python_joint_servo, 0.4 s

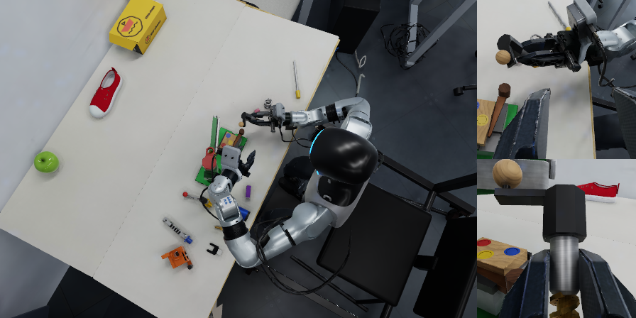R joints -10 -49 38 -10 37 -26 -10, 305 -108 98, 88 48 6, 48 -88 2, 16. L joints -66 71 -30 -12 -77 51 -50, 252 37 227, -4 -92 -40, -96 -9 28, 38. Camera 156 274 1159, 11 -21 -97, -88 -47 0
right.servo_j([-0.182, -0.860, 0.665, -0.182, 0.640, -0.449, -0.173])
right.gripper.move(0.016)
left.servo_j([-1.157, 1.239, -0.522, -0.212, -1.343, 0.889, -0.868])
left.gripper.move(0.038)

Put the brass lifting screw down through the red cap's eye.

right.servo_j([-0.060, -0.672, 0.631, -0.112, 0.394, -0.697, -0.229])
right.gripper.move(0.000)
left.servo_j([-1.360, 0.990, -0.625, -0.126, -1.537, 1.189, -0.440])
